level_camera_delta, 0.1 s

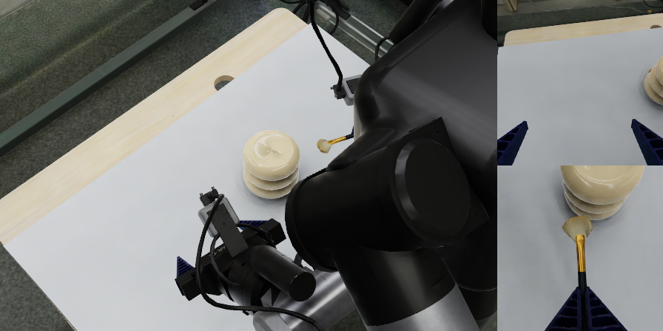R 194 1084 751, -45 88 -16, -35 -1 94, 7. L -58 994 488, -46 59 66, 82 -1 57, 103. Camera 1203, 0 85 53, 100 0 0

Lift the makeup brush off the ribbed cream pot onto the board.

R540549503500488499493
